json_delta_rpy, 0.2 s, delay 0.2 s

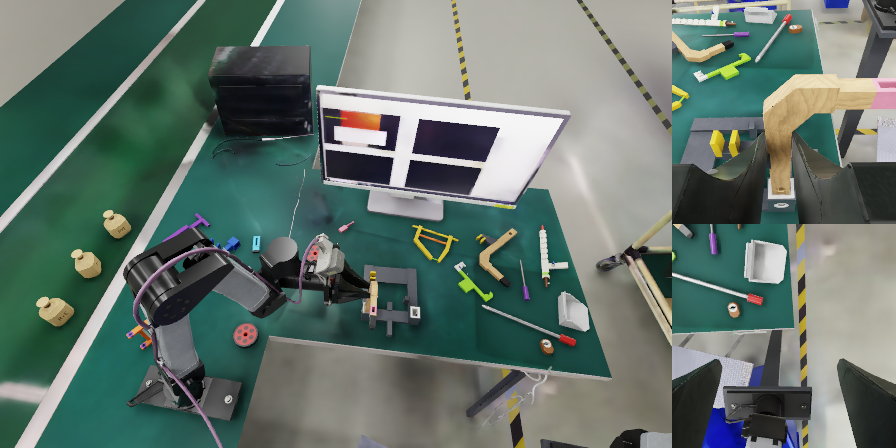R 271 -457 327, 48 1 -88, 0 -100 -1, 87. L 243 80 141, 7 -100 0, -100 -7 -3, 18. Camera -141 80 869, 60 11 -79, 18 -98 0

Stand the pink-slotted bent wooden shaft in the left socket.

{"left": {"position": {"x": -0.6, "y": -0.1, "z": -0.1}, "rotation": {"roll": 0.0, "pitch": -0.1, "yaw": -0.5}, "grip": 0.00}}
